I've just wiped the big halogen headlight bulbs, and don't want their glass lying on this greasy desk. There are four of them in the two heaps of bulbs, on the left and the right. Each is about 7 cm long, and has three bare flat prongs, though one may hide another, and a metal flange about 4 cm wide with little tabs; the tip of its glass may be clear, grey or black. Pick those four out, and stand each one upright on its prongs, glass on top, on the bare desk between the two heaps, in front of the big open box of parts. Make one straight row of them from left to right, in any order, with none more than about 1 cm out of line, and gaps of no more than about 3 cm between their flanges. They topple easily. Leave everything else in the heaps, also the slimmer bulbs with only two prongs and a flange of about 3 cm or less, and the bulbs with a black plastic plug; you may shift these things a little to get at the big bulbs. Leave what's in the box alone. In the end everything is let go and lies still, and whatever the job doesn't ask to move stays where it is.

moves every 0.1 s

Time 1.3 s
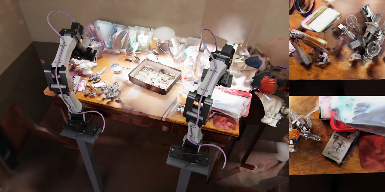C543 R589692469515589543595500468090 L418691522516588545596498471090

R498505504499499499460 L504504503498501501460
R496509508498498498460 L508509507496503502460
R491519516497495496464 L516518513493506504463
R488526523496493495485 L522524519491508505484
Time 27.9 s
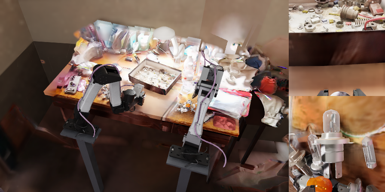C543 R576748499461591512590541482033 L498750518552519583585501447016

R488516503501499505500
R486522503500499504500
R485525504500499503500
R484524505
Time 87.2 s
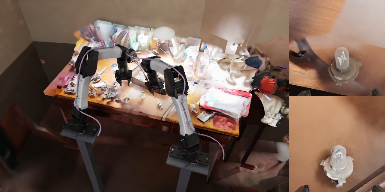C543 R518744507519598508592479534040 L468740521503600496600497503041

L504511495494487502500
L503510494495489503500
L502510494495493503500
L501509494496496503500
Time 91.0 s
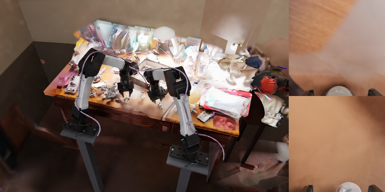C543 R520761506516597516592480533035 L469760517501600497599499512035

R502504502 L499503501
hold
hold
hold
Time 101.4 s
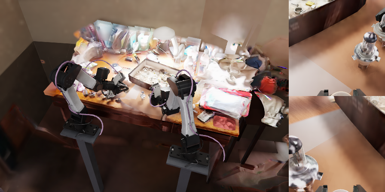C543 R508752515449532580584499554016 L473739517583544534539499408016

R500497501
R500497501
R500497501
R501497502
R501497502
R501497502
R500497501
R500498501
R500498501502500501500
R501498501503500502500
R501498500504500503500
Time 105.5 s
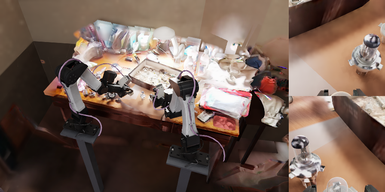C543 R511747509448526582585500553031 L481746517577549541548498413016

R517485483492512508500 L518506524505473496500
R519492486488516510500 L511507522505475495500
R521497489485520512500 L503507520505481494500
R523501490484521513500 L500506516505487494500
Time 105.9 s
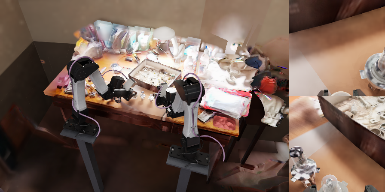C543 R517741506457528586590513541031 L485753521567549555564500423016

R522502489484522513500 L499502512505492494500
R522504488484522513500 L500499507504495495500
R523505487483522513500 L499500503503497497500
R525506486484523514500 L498501501502498498500
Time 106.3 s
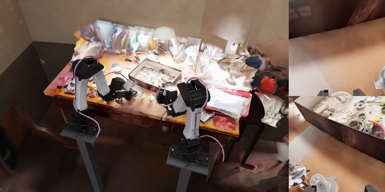C543 R522739504469533589593529521031 L485754523566545560567500426016

R525507486483523513500 L498502499
R525509485483523513500 L498501499
R525510484483523513500 L497502498
R525507485485523513500 L497502498
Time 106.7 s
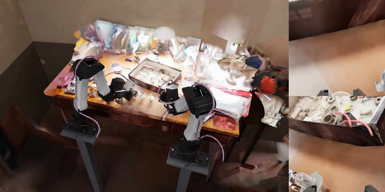C543 R529739501482543588590543497031 L485754524567544560567500426016

R525505486486523513500 L497502498
R524503488486523512500 L497502497
R524501488487524512500 L498501498
R526501488487524512500 L498502498
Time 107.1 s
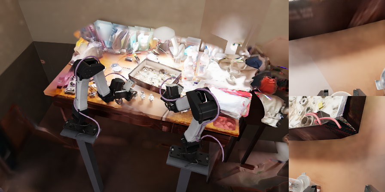C543 R534739498493552585581553474031 L485754523566544561568500426016

R527502486487525512500 L499502499
R527503485487525512500
R528502484487525511500
R528502484487525511500
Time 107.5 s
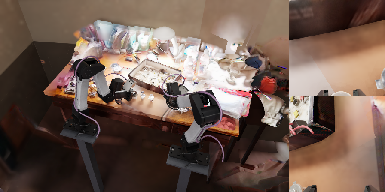C543 R540739495502562578566558452031 L485754523566543561568500426016

R528502483487525511500
R527502483487525510500
R526503481487525510500
R525503481487525510500
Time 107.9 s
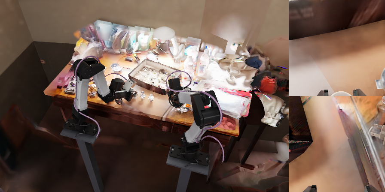C543 R546739492510572569546558433031 L485754523566543561568500426016

R524504480488525510500
R524504480488525509500
R522506480487525509500
R521507481486525509500
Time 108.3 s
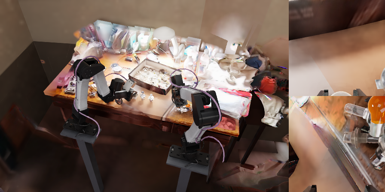C543 R551738488516580558522555419031 L485754523566543561568500426016

R519510481486525510500
R517512480485524510500
R514513480486522510500
R511512482487520509500
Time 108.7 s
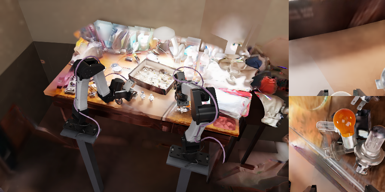C543 R556740486518587545497546411031 L485754523566543561568500426016

R509511484489517508500
R508511485489515507500
R507510486490515506500
R506509487490514505500
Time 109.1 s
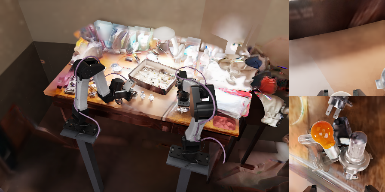C543 R558743484517592536480538410031 L485754523566543561568500426016

R505508487491512504500
R505507488492510503500
R504505489494507501500
R503503490495504500500
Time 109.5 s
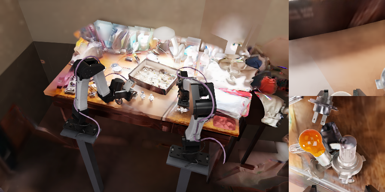C543 R559744483516594530471534411031 L485754523566543561568500426016

R503502491495502499500
R503502492496501499500
R503502493496501499500
R503502494497501499500
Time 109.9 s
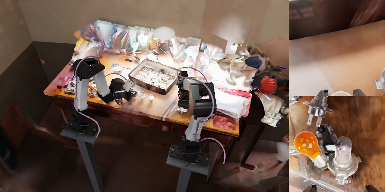C543 R559744482515595528470532410031 L485754523566543561568500426016

R502501495497501499500
R502501497
R502500499
hold
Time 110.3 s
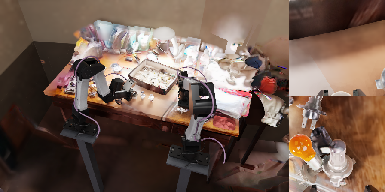C543 R559745481516595526469530410031 L485754523566543561568500426016

hold
hold
hold
L500500500
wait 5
R499502500502499498500
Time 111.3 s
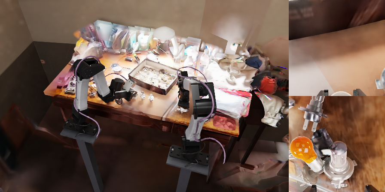C543 R560745481517595527469531410031 L485754523566543561568500426016

R499504500503499497500 L500501500
R499507499506498495500
R498511498509498493500 L500502500
R496509498510497494500 L500503500
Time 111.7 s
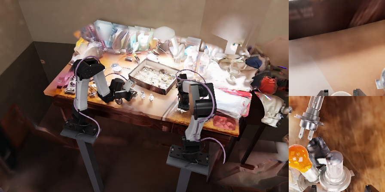C543 R560748479521593529472534410031 L485754523566543561568500426016

R496503502511497495500 L500504500
R499501507509498497500 L500505500
R499503508507499498500 L500505500
R501510509505499499500 L500505500
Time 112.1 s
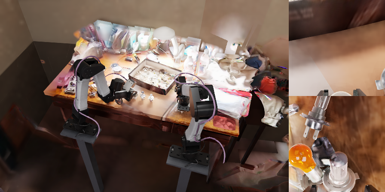C543 R560748481524591535473541413031 L485754523566543561568500426016

R502518509503499499500 L499505500
R503524508 L499505499
R503522508 L499505499
R504518508 L499505499
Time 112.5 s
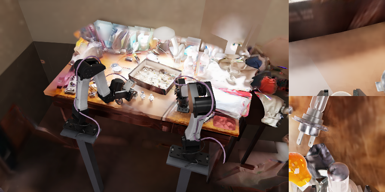C543 R561754483524590536473541413031 L485754524567542561568500426016

R502511506502498500500 L498505499
R501510504502498500500 L498505499
R500511503 L498505499
R501513502 L498505499
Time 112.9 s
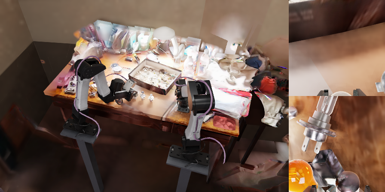C543 R562756486525590537473543414031 L485754524567542561568500426016

R501514501 L498505499
R501512500 L498505499
R500511500 L498505499
R499509499 L498504499
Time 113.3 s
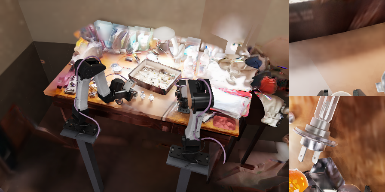C543 R563759487525589537473543414031 L485754524567542562568500426016

R498508498 L498505499
R497506498 L498505499
R497506497 L498504499
R497506496 L498504499
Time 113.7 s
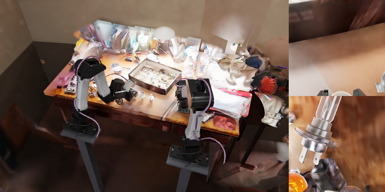C543 R563759487525589538474544414031 L485754524567542562568500426016

R497506496 L499503499
R497505497 L499503499
R497503499 L499503499
R498501500 L499503499
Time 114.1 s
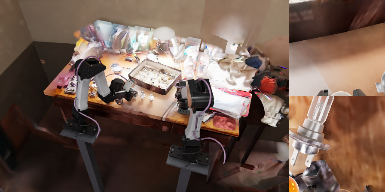C543 R563760486525589538475543414031 L485754524567542562568500426016

R498501500 L499503499
L499503499
L499503499
L499503499
L499503499
R500500499500500500494 L499500499
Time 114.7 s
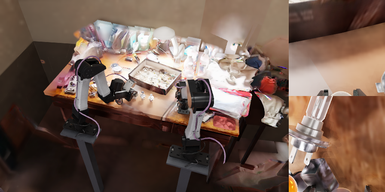C543 R562760486524589538475543413030 L485754524567542562568500426016

R500500499500500500494 L499498499
R501500500500500500488 L499498499
R500500500500500500488 L499498499
R500497500500500500488 L498498499
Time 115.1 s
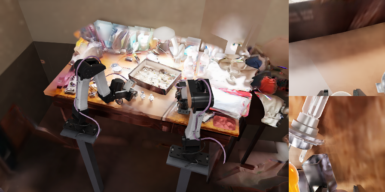C543 R562760486524590538475543413016 L485754524567542561568500427016

R500495501500500500491 L498498499
R500485501500500500494 L498498499
R500475501500500500495 L499498499
R500475502500500500504 L499498499
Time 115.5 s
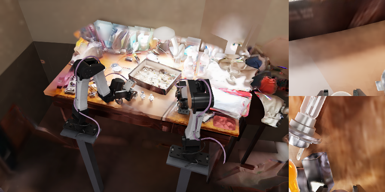C543 R563759485524590536475542413016 L485754524566544561568500427016

R500470504 L499498500
R500472503
R500472501 L500498500
R501473502
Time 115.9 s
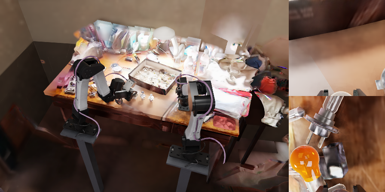C543 R562753486524590536475542413016 L485754523566544561568500427016

R501476502 L500498500
R500480502
R500481502
R500480502
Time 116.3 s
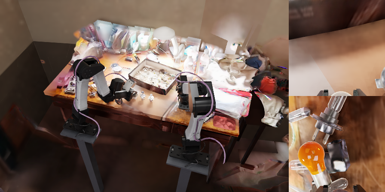C543 R563750485524591535475540412016 L485754523566544561568500427016

R500478504503500500500
R500477504503500500500
R500480505503500500500
R500484504503500500500
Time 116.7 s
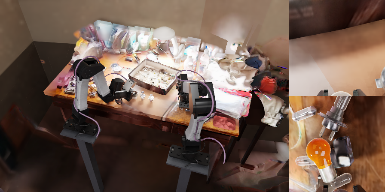C543 R563748485524591535475541412016 L485754523566544561568500427016

R500486504503500500500
R500487504503500500500
R501487504504500500500
R501486505504500500500
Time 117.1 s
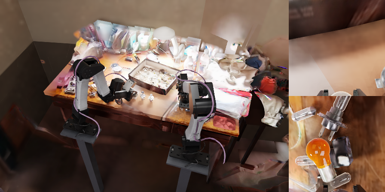C543 R563747485524590535475541412016 L485754523566544561568500427016

R500488505503500500500
R500492504
R500498501
hold
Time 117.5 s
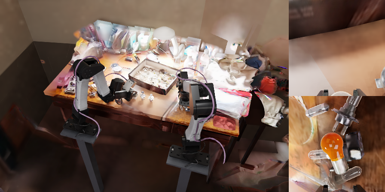C543 R562744486524590538475543413016 L485754523566544561568500427016

hold
hold
hold
R499499501501498498500 L501500500500500500516
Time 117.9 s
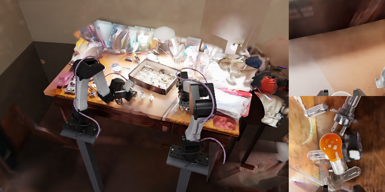C543 R562744486524590537475543413016 L484754523566544561568500427018

R498498502502497497500 L501500500500500500516
R496493504504492493500 L502497501501500499511
R494488507506489489500 L504491503503500497500
R491486510507485485500 L503487502503500496500
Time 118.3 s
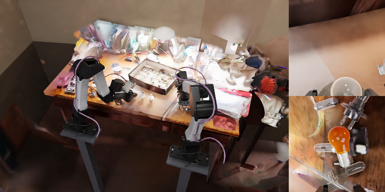C543 R561741487525587542484547413016 L483756522565547560568500427031

R490486511508483482500 L501485501503500497500
R490488512508483481500 L495478495503500497500
R489488513509483480500 L490470491503501496500
R488488516510483479500 L486462489505503494500
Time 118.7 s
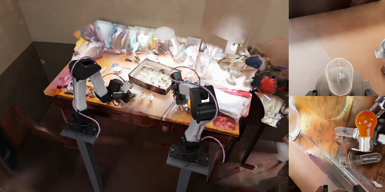C543 R556738490528580553509553415016 L480755519564549559568500427031

R488489517510483479500 L487456491507506491500
R487490518510483479500 L489456493508511488500
R486491518511484479500 L491458496509515487500
R484494519511484479500 L497458498511519485500
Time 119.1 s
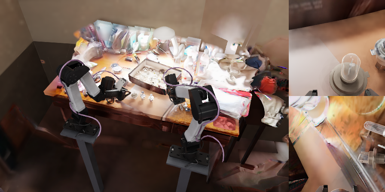C543 R550736494530570565534555424016 L473747517570543556564497423031

R483496519511484479500 L502456497513523484500
R482498519510484479500 L506453498515524483500
R481499519510484479500 L508449498517524482500
R480500518510484479500 L510453497517521484500
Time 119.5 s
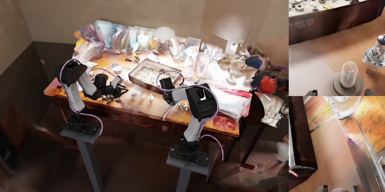C543 R544737498529560575558551436016 L471742518582533546551493414031

R479500518511484479500 L510459497515518487500
R479500517511485479500 L510465498514513490500
R478498517511485480500 L509467501513509492500
R477498517512484480500 L508469504512506493500
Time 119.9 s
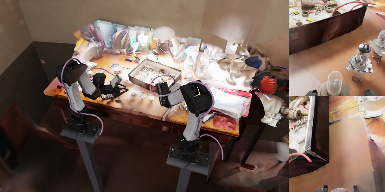C543 R538739502526550583577541451016 L472739515588528538541492409031

R477498516512484480500 L507471506512504494500
R477499514512484480500 L506472507512503494500
R477498512512484480500 L506472507512502494500
R478497511513484480500 L505475507510502494500
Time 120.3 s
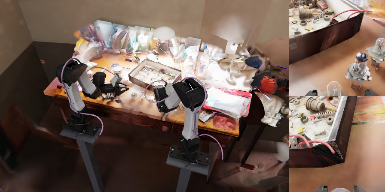C543 R531742506520540590591525469016 L473736516590524537539495408031

R478497510513483481500 L503481505508501496500
R479498509512483481500 L501488503505500497500
R478498508512482482500 L500494500
R480501505512484485500 L500497500
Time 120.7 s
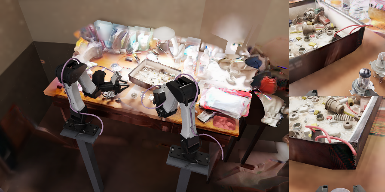C543 R527745509513531594599507484016 L474732517591519538538500408031

R482505503511486489500
R486502501509490494500 L499502499
R489500500508493498500 L499503499
R491498499507495501500 L499503499
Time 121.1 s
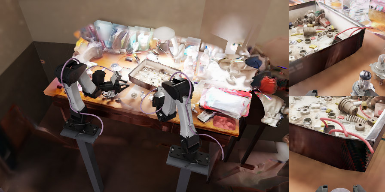C543 R525748510508525596600498493016 L474731517591518538538500408031

R493503498505496501500 L499503499
R494506497504497501500 L499503499
R494506497503497502500 L499503499
R495506497503497503500 L499504499
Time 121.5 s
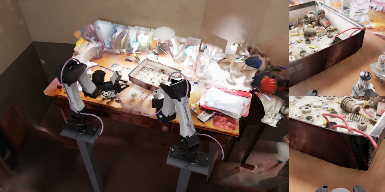C543 R524750510507524597600497494016 L474731517591518538538501408031

R495505497503497503500 L499504499
R495504497503498503500 L499503499
R496505497502498502500 L500502500
R496505497502498502500
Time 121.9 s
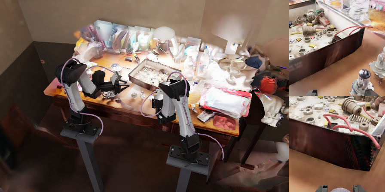C543 R524751510506522597600498494016 L474732517591518538538500408031

R496505496
R496505496
R496505496
R496505496
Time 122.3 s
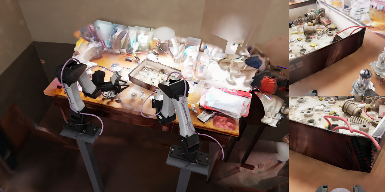C543 R524750510506521598600499494016 L474732517591518538539500408031

R496505496
R497505496
R499505497
R500505497
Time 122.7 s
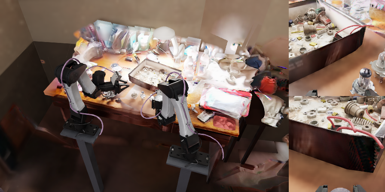C543 R523750510505519598600500495016 L474732517590519538539500408031

R500505498
R500505498
R500505499
R500505499
R500505499
R500505499
R500505499
R500505499
R500505499
R500505499
R500504499
R500501499
R500497499
R500497499
R500496499
